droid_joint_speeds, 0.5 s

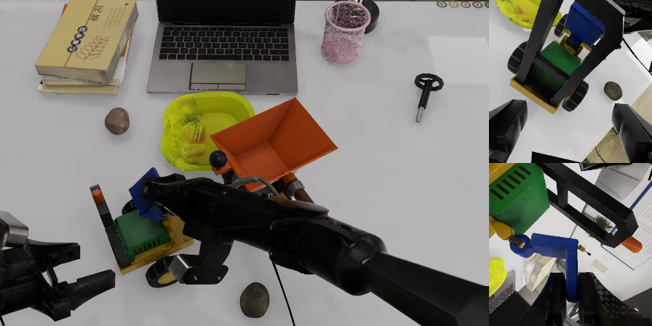R joints 38 98 -60 -52 -24 -77, 340 69 177, 50 78 -37, -29 56 78, 9. L joints 11 84 -28 -83 59 99, 261 165 117, 47 -73 -49, -60 -67 43, 75. Camera 6 -37 726, 56 -1 -83, -1 -100 0

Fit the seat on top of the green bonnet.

[0.00, 0.04, 0.04, 0.14, -0.05, -0.16, 1.00, 0.00, 0.00, 0.00, 0.00, 0.00, 0.00, 0.16]
